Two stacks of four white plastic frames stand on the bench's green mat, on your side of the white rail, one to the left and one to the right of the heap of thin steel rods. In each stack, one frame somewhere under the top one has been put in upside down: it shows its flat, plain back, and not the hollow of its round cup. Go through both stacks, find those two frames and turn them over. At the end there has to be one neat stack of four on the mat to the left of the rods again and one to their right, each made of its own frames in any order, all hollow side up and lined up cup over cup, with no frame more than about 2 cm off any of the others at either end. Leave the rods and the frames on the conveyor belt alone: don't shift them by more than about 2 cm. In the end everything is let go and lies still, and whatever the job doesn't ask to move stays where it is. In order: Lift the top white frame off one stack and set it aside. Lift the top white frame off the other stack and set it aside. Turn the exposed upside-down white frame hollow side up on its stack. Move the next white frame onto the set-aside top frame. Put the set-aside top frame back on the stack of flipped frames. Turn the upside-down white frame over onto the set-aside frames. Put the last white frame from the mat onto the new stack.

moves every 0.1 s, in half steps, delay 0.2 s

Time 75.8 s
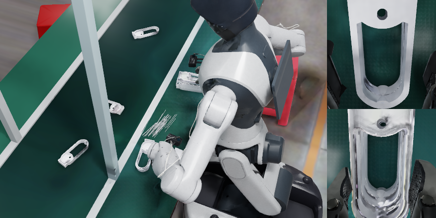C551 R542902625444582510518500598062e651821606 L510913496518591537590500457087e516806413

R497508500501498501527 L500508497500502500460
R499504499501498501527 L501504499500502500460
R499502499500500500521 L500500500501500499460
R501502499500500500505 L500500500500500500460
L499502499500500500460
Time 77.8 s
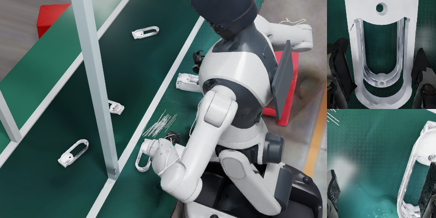C551 R537884608426565483486510599088e656812605 L510905495518591537590500456062e516800410

R495494470494484511500 L497496503
R497496475496486510500 L497496503
R495496479497490509500 L497496503
R496496484499492507500
R496496487497494506500
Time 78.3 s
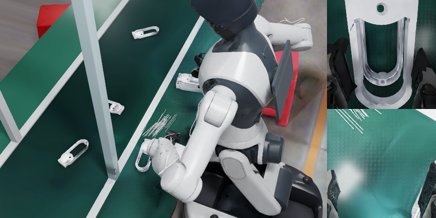C551 R537882601423557471473512595088e656812606 L510904495518591537590500456062e516799410

R496496490499494504500
R497496489499494504500
R496496487497494506500
R496498487497494506500
R497498494
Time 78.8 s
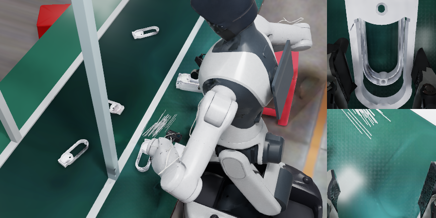C551 R536881597422553465467513593088e655812607 L510904496518591537590500456062e516799410

hold
hold
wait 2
R496496490500494506500 L503490520500502500490
R494492477499488510500 L505482538501504499490
R495494468494484511500 L506472562506506497490
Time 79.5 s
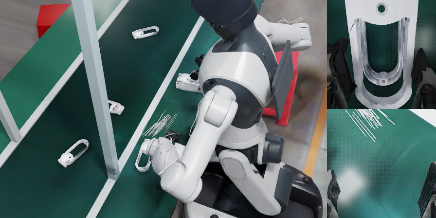C551 R535881595422550462464513592088e655813608 L510904496518591537590500456062e515800411

R494492463493482513500 L505468566504506499490
R492494465495482514500 L507466571506506500490
R492492465495480514500 L507466571506508500490
R494492463495480514500 L505466569504508499490
R491492463495482514500 L505464572506508497490
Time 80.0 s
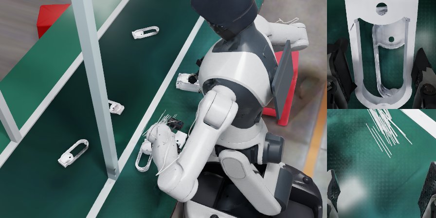C551 R534878587424539449449512585088e652815611 L512897510522590538587499451062e512807415

R494496477496490507500 L503478545504504499490
R495496479496488510500e481502534 L502480544503504500490
R495492468495484514500e474504541 L505474555503506500490
R495496462496480513500 L508468569504508499490
R497496477497488509500 L503482540
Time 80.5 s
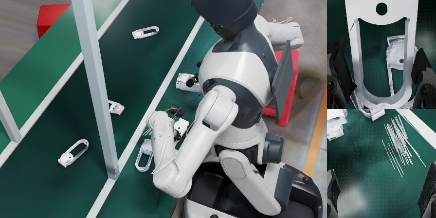C551 R532876579427527437437509577088e648819616 L513889524525589539585499447062e508815423

R495494479497488509500 L503482542504504499490
R494494469494484511500e471514527 L506478554503504497490
R491492463495482514500e464516532 L508470566504506499490
R495494468496482513500 L506472559503506500490
R494494472496486513500 L505476552501506499490
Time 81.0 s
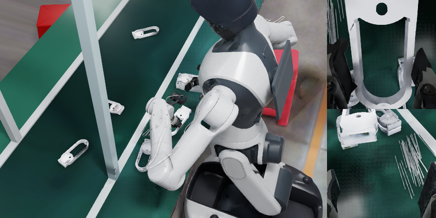C551 R531874571434517426426505567088e642822622 L515883537528587540582500443062e503821433

R481500468497492506500 L502488530
R471504461e475528500 L499498510
R466502458e475528497 L500504500
R471506458 L500504500
R473504465
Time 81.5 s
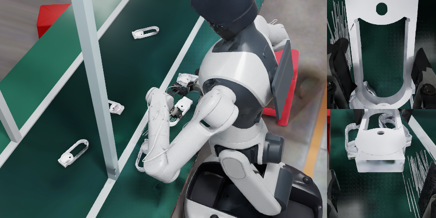C551 R528874563440512421420502561088e635828623 L516878546530586540580500440062e499824441

R477502472
R483502478
R488502483e489506503 Le493490496
R490502487e487504507 Le493488496
R493502490
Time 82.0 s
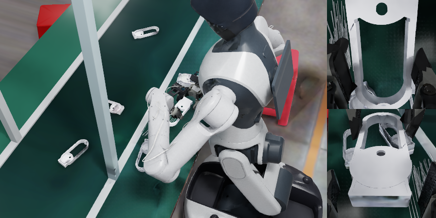C551 R522875555440511421420502561088e631834620 L516879546530586540580500440062e499824441

R493502490
R491502489
R491502489
R491502489
R494502492
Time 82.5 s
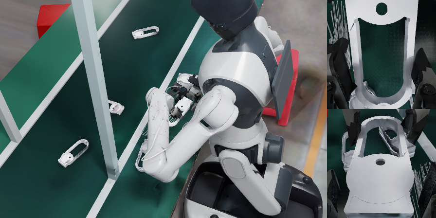C551 R520875553440512421420502560088e629835620 L516879546530587540580500440062e498823441

R499502496
Re497496509
Re497496509
hold
hold
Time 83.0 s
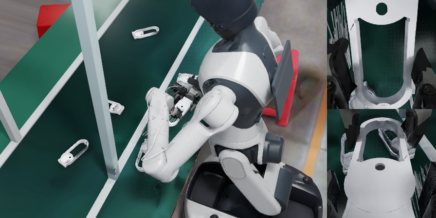C551 R519875552440512421420502561088e629836620 L516879546530587540580500440062e498823441

hold
R500500500500500500460
R500500500500500500460
R500500500500500500460
R500500500500500500460
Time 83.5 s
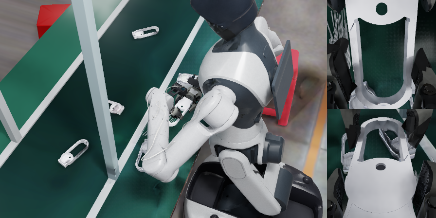C551 R519875552440512421420502560070e628836620 L516879546530587540580500440062e498823441

R500500500500500500460
R500500500500500500460
L500500500500500500534
L500500500500500500534
L500500500500500500528
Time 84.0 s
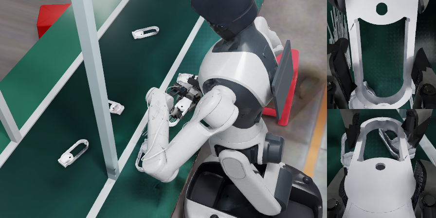C551 R519875552440512421420502560065e628836620 L516879546530587540580500440065e498823441

L500500500500500500508
hold
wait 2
R500500500487504485490
R500500500476506468490
R500500500460510444490
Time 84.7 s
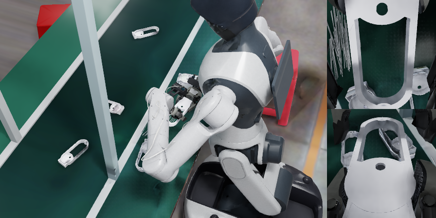C551 R519875552440511421421505561065e628836620 L516879546530587540580500440095e498823441

R500500500447512429490
R503498497438512420490e490494519
R503500497435512415490e488490527
R504504499434512407490
R506502497431512405490
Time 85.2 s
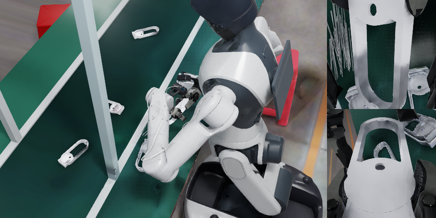C551 R518876552438512422449569551065e628836620 L516879546530587540580500440095e498823441

R506500497430512406490
R504498496431512410490
R503500497435512415490e508508480 Le494490497
R501498499437514416490e514512472 Le493490496
R497496500435516417490
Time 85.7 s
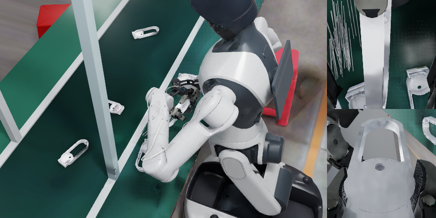C551 R519877552440515421529596496065e627835623 L516879546530586540580500440095e498823441

R499496499435516417490
R499498501440516419490
R500498500441514423490
R497496500455512443490
R497498500468510458490
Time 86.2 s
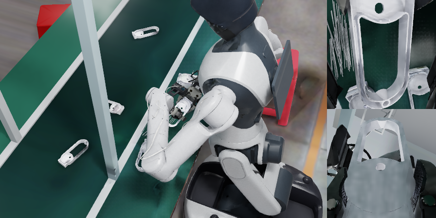C551 R520878551442516420580530448065e629838616 L516879546530587540580500440095e497822441

R499498501483506480490
R499496501494502497490
hold
hold
hold
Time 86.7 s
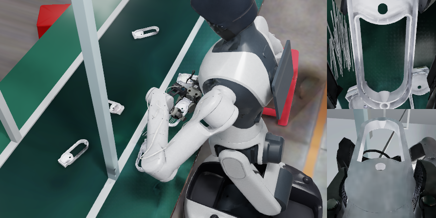C551 R521877551441514420581499441065e631840611 L516879546530587540580500440095e497822441

L503502500504500499485
L503504500506500497485
L503506497503500497490
Re492490531 L500506500503500497500
Re492490531 L500504500503500497460
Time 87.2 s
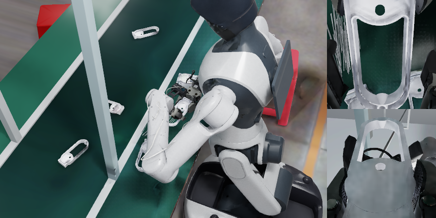C551 R520877551441514420580499441065e631840611 L516879546532585542580500440081e498822440

R506504497 L499502499501500499460
L499500499500500500460
L500500500500500500460
L500500500500500500460
L500500500500500500460
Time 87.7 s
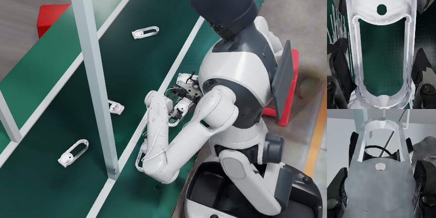C551 R521877551442514420581498441065e630839614 L516880546533584543580500440062e498822439

R497500503500500500524
R499500501500500500524
R500500500501500499521
R501500499501500499505
hold
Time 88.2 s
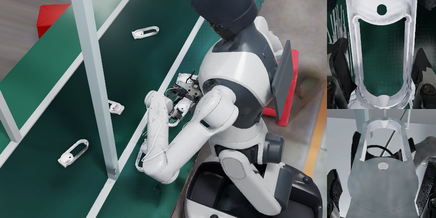C551 R520877552441514420580499440085e630838615 L516880546533584543580500440062e499822439

hold
hold
R507498507 L487504482
R514494517 L474508464
R522490527 L463520450497492503490
R524490532e510462541 L463528444497486503490
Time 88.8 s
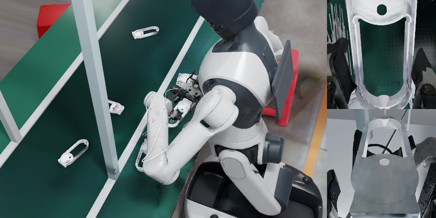C551 R521877552441515421580499440088e631837616 L515880543533584543580499440062e499821437

R526490534e509460545 L467530442496486501490
R533492535 L474536444494482503490
R534488539 L478544445493476504490
R532490539 L487542448493476502490
R527490535 L488536455493478502490
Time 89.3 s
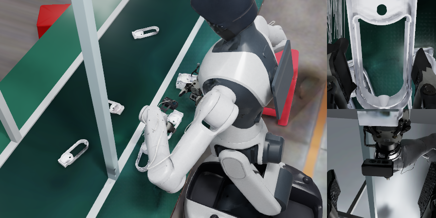C551 R527874561441514421580499440088e634829624 L506888530525586544587500451062e504816427

R523492528 L487532459494482503490
R520494522e500466528 L491528466496486501490
R516496518e497472525 L491524472496488501490
R513498513 L493518476497490503490
R509496511 L494516480499490501490
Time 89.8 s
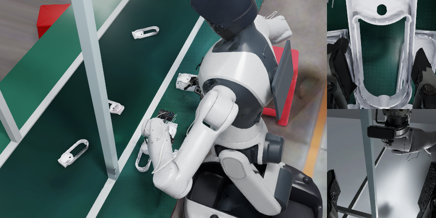C551 R533871569441515421580499440088e636820630 L502897520516589543594500467062e509812420

R507496510 L498512484497492500490
R506496506 L498510487
R504498504 L497510489499496501490
R503498506 L497510489500494500490
R504498507 L498510487
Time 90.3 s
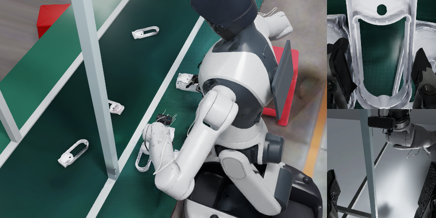C551 R535871571441515420580499440088e637816632 L501900516512590542596500473062e510811418

R504498507 L497510489497496500490
R504500504 L497506492
R501500501
hold
hold
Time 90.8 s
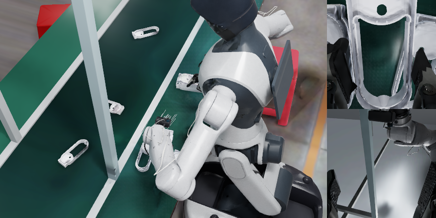C551 R536870572441515420580499440088e637815633 L500902514510590542597500476062e511810418

hold
L479500493
L457500489
L432500484
L425498483
L421498481
L426510484
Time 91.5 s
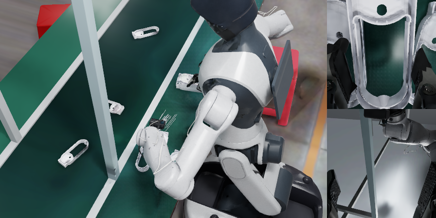C551 R536870572441515420580499440088e637814633 L492902511511590542597499476062e510810418

L433522488
L459530493
L480530500
L497524503
L501520501
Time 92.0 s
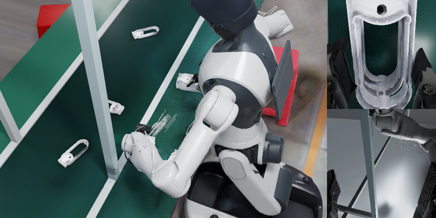C551 R536870572441515420580499440088e637814633 L478907508510590542597500477062e507812421

L500510500500502500526
L500504500500502500526
L500502500500502500521
L501500501500502500505
hold
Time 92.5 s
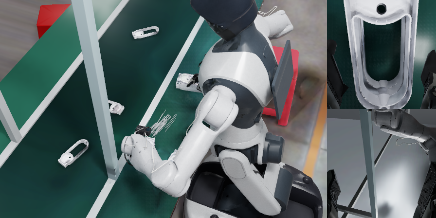C551 R536870572441515420580499440088e637814633 L478910508510590542597500476084e507813422

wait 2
L500482500
L500464500
L513454498
L528452497500504503500
L554472494499510501500
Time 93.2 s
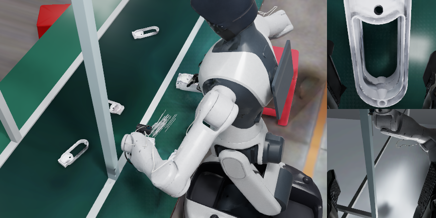C551 R536870572441515420580499440088e637814633 L479906508511590541597500475087e507811421

L568490491499512501500
L569500489499512499500
L572500489499512499500
L573500491497510500500
L576502491499512499500
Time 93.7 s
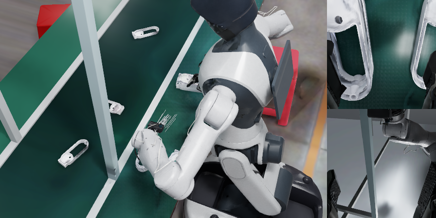C551 R536870572441515420580499440088e637814633 L492901506513591540594501467087e510806416

L545502494499508499500
L537504494499504499500
L538508495499506501500
L545510494499506499500
L537506494499504499500
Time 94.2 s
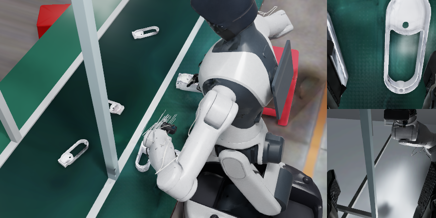C551 R536870572441515420580499440088e637814633 L506902504516591537592501460087e512804414

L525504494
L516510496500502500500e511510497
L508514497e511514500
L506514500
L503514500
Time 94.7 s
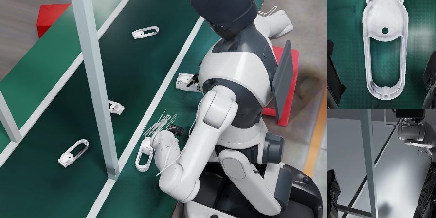C551 R536870572441515420580499440088e637814633 L512904503517592536590500457087e514805413

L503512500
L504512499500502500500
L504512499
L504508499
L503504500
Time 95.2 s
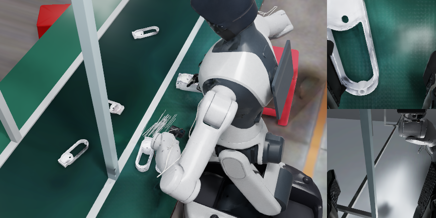C551 R536870572441515420580499440088e637814633 L513907503517592536590501456087e515807414

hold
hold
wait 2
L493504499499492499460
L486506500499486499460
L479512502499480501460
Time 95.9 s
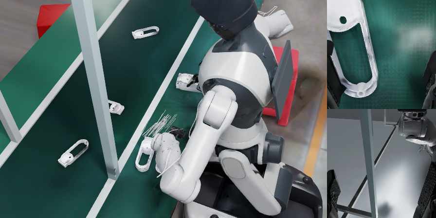C551 R536870572441515421580499440088e637814633 L513908503517592536590500457081e515808414

L475516503499476501474
L483536500500484500486
L489552497500494500495
L499546496
L501534499
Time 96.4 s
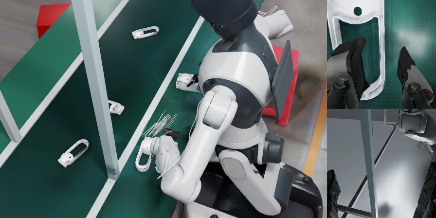C551 R536870572441515421580499440088e637814633 L508913504511592538596500470030e516810415

L501516499500500500470
L501506499500500500470
L500500500500500500483
L500500500500498500494
L500500500500498500494
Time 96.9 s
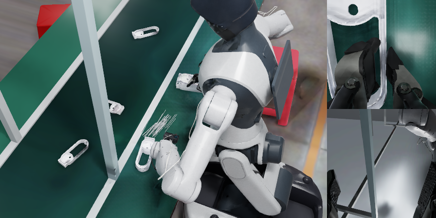C551 R536870572441515421580499440088e637814633 L508919504511592538596500471006e516814417

L501500499500500500494
L501484499
L500466500
L496432501
L492406503
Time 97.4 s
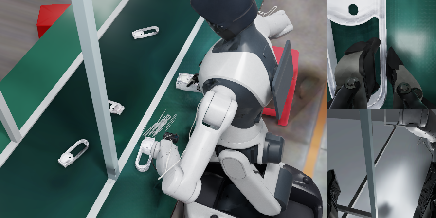C551 R536870572441515421580499440088e637814633 L509917503512592538596500471006e516812416

L484416504
L480436506
L486466503
L492488503e506500497
Le507506498
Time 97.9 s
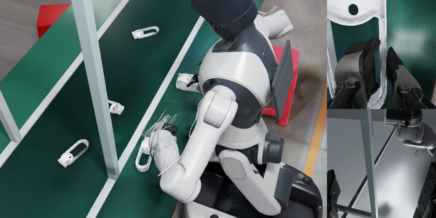C551 R536870572441515421580499440088e637814633 L507900503512592538596500471006e515803412

hold
hold
hold
hold
hold
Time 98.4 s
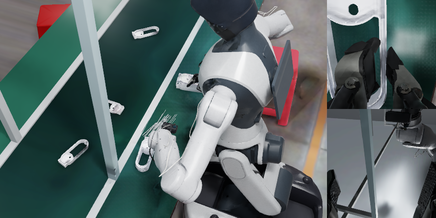C551 R536870572441515421580499440088e637814633 L507900503511592538596500471006e516803412

L479498505501498499494
L460498506
L435498506504494501494
L425498508506494500494
L427498507506494500494
L431506508506494500494
L436516508504494499494
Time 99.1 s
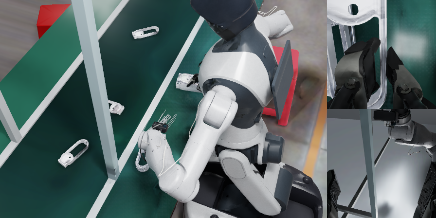C551 R536870572441515421580499440088e637814633 L495899505512591541596499473006e514805414

L458524506
L482528504
L497526500
L501520499
L503510497500500500524
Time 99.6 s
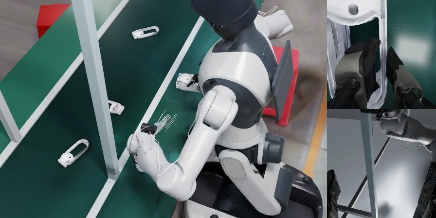C551 R536870572441515421580499440088e637814633 L484904506510590543597500476006e512810417

L504504499500500500524
L503502500500500500518
hold
hold
hold
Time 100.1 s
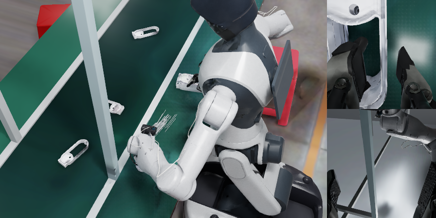C551 R536870572441515421580499440088e637814633 L484906506510590543597500476028e512811417

hold
L501484499
L501466499
L494434494500500500540
L491412492500500500540
L489422489500500503540
L490442487500500503527
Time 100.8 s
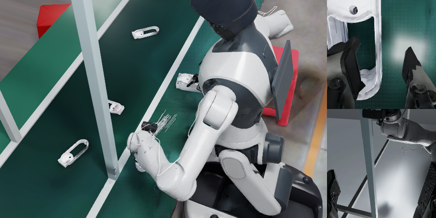C551 R536870572441515421580499440088e637814633 L486897505512589543597499477051e512807415

L494470492500500503515
L494490497500502503505
hold
hold
L496498501
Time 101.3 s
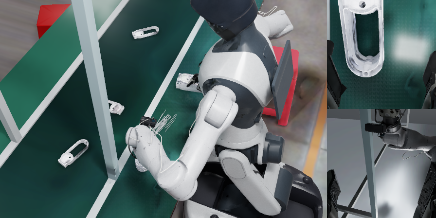C551 R536870572441515421580499440088e637814633 L485887504511590543597500476087e512799412

L496498501
L496498499
hold
hold
hold
hold
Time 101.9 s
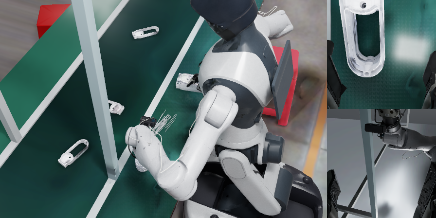C551 R536870572441515421580499440088e637814633 L484887504511590543597500476087e512799412

hold
hold
hold
hold
hold
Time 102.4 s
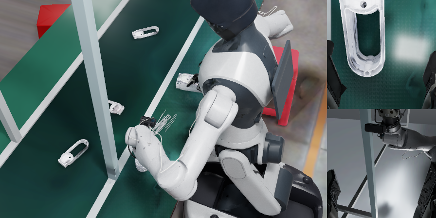C551 R536870572441515421580499440088e637814633 L484887504510590543597500476087e512799412

hold
hold
hold
